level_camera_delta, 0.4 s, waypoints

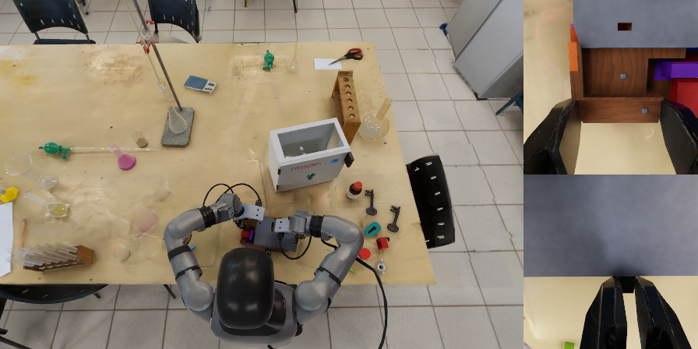R 136 992 244, 13 99 -2, 17 -1 99, 10. L -66 988 299, 26 96 -5, -17 0 -99, 53. Camera 1024, -1 90 44, 100 1 0

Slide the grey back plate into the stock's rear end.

R487500503501498505490 L500500500500500500487
